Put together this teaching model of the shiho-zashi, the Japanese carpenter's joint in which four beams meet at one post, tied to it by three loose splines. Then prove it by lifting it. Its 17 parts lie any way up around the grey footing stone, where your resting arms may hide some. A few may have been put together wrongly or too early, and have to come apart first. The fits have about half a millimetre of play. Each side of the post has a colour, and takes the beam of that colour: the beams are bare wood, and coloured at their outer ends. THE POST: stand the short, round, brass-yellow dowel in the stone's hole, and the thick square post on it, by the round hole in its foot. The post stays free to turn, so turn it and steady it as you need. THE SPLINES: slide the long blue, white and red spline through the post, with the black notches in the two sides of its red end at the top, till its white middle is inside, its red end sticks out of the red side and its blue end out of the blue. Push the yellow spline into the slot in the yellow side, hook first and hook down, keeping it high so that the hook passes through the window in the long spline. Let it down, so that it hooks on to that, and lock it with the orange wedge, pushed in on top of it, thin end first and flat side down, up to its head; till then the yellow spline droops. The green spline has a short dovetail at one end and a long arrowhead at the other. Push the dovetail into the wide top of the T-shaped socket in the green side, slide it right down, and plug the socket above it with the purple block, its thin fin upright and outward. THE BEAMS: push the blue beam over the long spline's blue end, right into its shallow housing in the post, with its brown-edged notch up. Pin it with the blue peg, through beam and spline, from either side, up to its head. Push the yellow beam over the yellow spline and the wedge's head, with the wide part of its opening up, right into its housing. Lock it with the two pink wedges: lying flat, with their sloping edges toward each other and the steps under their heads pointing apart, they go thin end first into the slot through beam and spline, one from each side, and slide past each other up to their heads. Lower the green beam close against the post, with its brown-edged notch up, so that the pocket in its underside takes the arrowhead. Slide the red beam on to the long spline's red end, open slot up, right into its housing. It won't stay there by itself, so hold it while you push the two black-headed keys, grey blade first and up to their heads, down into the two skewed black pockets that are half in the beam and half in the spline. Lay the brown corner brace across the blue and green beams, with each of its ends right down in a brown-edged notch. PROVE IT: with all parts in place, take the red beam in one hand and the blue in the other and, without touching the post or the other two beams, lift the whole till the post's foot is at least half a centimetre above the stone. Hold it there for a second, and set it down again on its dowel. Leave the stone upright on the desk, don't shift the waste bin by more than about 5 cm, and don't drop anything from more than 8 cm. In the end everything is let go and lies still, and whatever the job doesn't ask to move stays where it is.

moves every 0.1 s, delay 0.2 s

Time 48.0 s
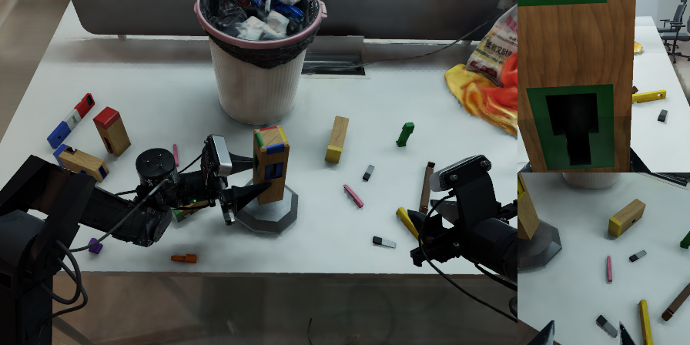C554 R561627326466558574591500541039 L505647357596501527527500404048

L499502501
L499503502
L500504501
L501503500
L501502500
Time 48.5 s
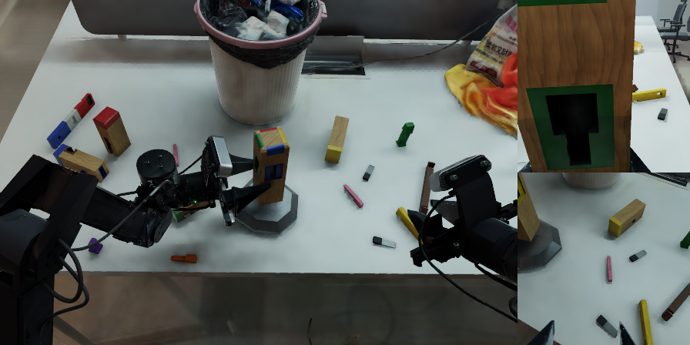C554 R561627326466558574591500541039 L505648357596501527527499404048

L500503501
L500503501
L500503500
hold
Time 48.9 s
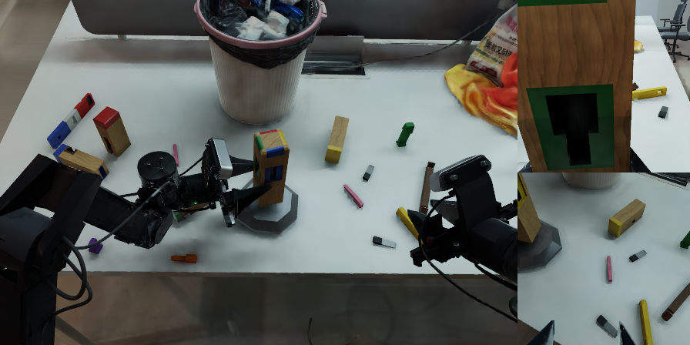C554 R561627326466558574591500541039 L505650357596501527527500404048

hold
hold
hold
L500503501
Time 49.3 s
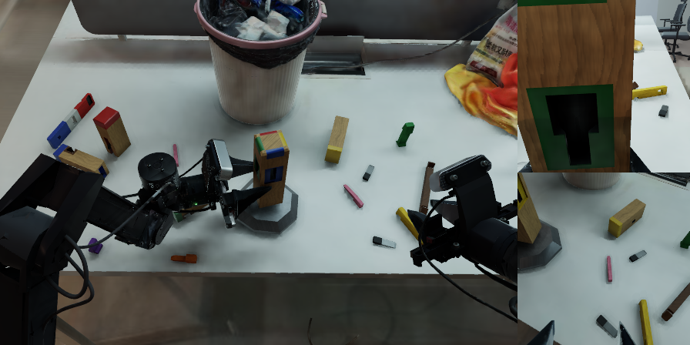C554 R561627326466558574591500541039 L506650357596501527527500404048

L500506501
L500505501
L500505501
L501505501
L500506501
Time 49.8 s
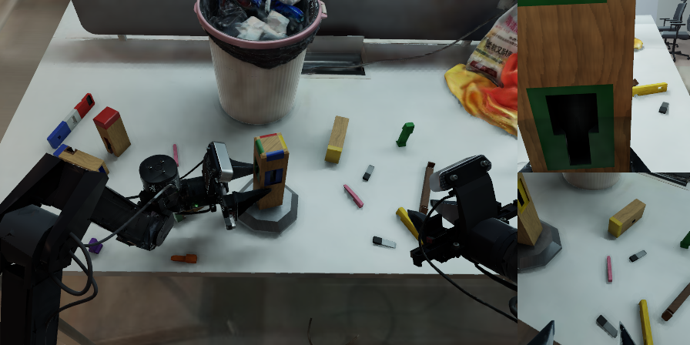C554 R561627326466558574591500541039 L506652357596501527527499404048

L500505500
L500502500
L500502501
L500502501
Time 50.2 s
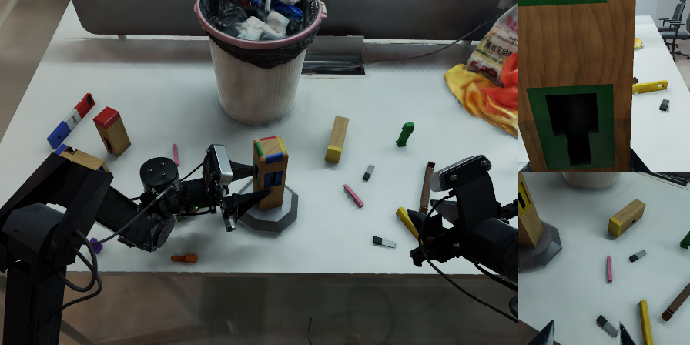C554 R561627326466558574591500541039 L505654357597500526526500403048

L500502501
L500502502
L499502502
L499502501
L500502501
L500502501
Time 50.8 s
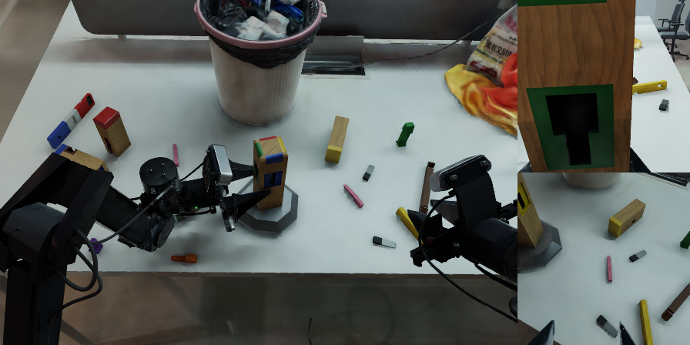C554 R561627326466558574591500541039 L505654357597500526526500403048

L499502501
L500502501
L500502501
hold
L500501501500503500490
L500500500500506500490
L500500500500510501490
L500500500500513501490
L500501499500514501490
L500501499500512501490
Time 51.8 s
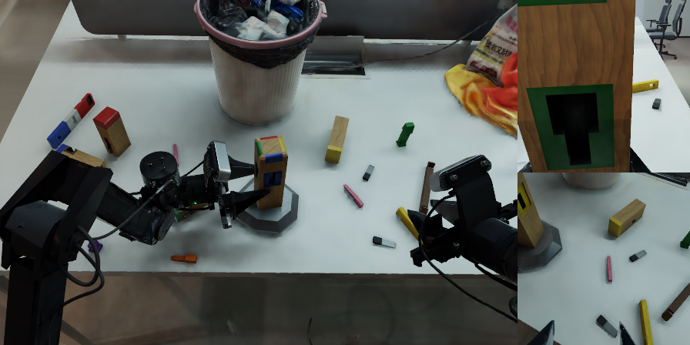C554 R561627326466558574591500541039 L506654357598500517517500402048

L500500499500510501490
L500501499500508500490
L500501499500505500490
hold
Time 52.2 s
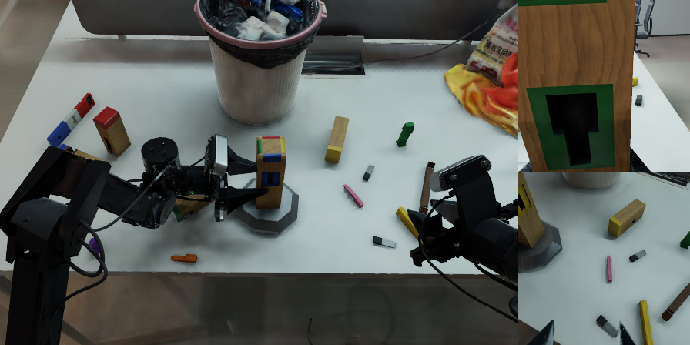C554 R561627326466558574591500541039 L506654358600500503503500400048

hold
hold
hold
R493502503500495499533
R486503507499489498533 L500500500
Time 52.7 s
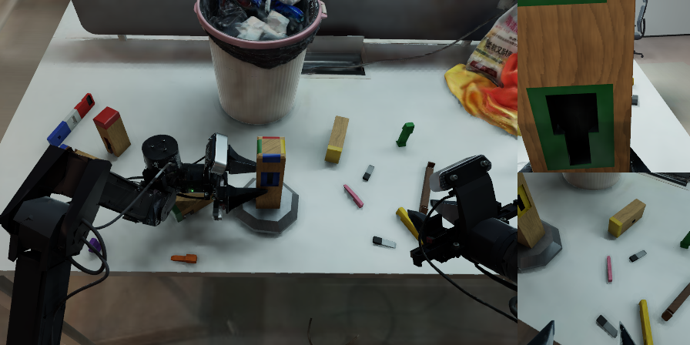C554 R561627326466558574591500541039 L506654358600500501501500400048

R480504510499483497520 L500500500500500500528
R477503511499480496500 L500500500500500500528
R475503511498478496500 L500500499500500500520
R475501511498477496500
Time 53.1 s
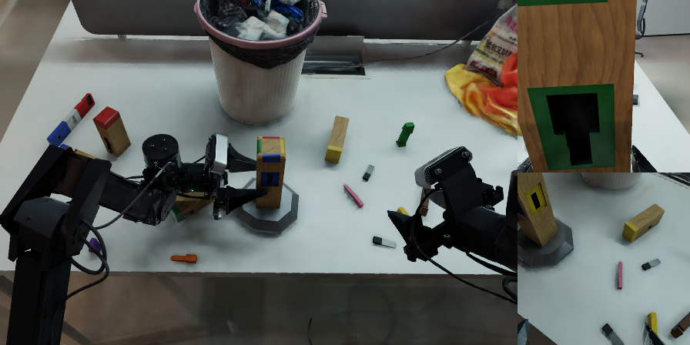C554 R557628329458560567584499554071 L506654358600500501501501400063

R473499513498477497500 L486493498
R472498514498477497500 L473487498
R482499507499485498500 L477486499
R484499505499488498500 L476491501500497500460
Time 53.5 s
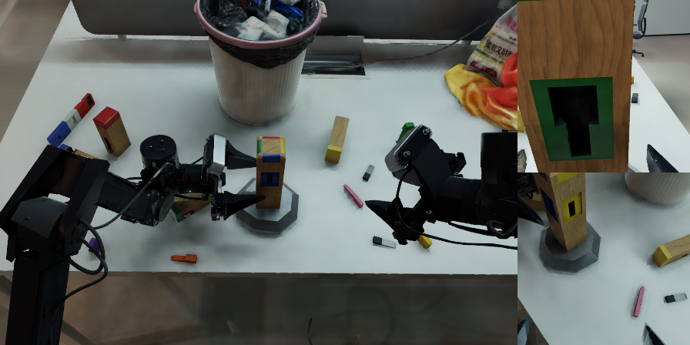C554 R547628336444564552566498575071 L503653358600500501501500400074

R481498508498488498500 L472498501498495501460
R477498512498485499500 L463497504499493502469
R477499511498485499500 L460498507499491502489
R476499510498485499500 L463501505499490502500
